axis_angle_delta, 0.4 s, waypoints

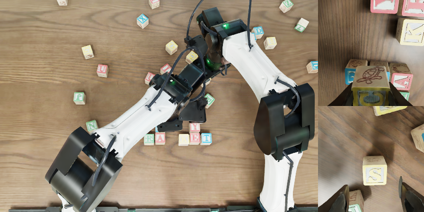R 424 -110 69, 6 2 -100, 57 -82 2, 49. L 271 10 84, 5 -5 -100, -100 -5 -5, 30. Camera 35 63 900, 32 -3 -95, -1 -100 3

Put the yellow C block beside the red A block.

right position: 0.0 0.0 0.0; rotation: 0.92 0.34 0.19 0.1; gripper: 5.0
left position: -4.0 -1.1 0.5; rotation: -0.59 -0.59 -0.55 4.3; gripper: 1.5
